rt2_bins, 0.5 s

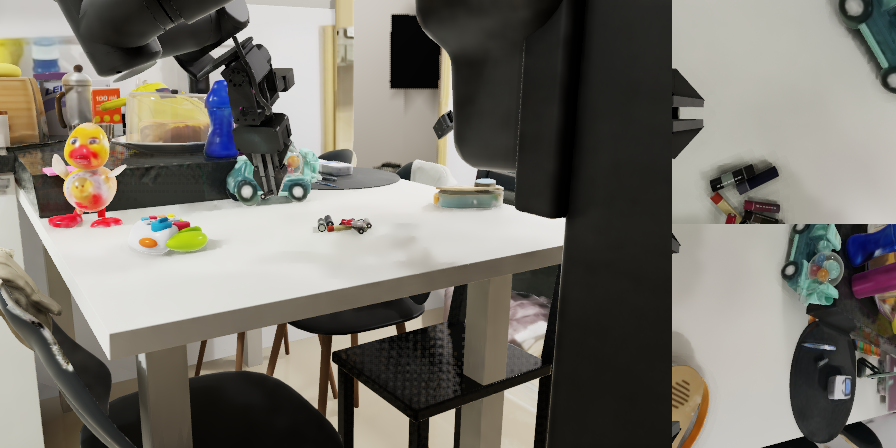R 350 -208 150, 78 18 -60, 20 -98 -4, 107. L 392 146 83, 25 -28 -93, -73 -68 1, 9. Camera -587 600 272, 84 -50 -23, -51 -86 0

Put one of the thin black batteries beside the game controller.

0 119 164 124 124 147 139 122 138 196 90 128 128 124 255
